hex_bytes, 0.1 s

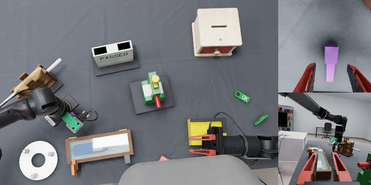R 158 711 5, -99 -14 0, 2 -11 99, 27. L -255 864 119, 0 100 1, -70 0 -71, 41. Camera 921, 0 98 22, 100 0 0

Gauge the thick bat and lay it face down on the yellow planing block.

800800800800800800B9F7FA8008068088037E192B
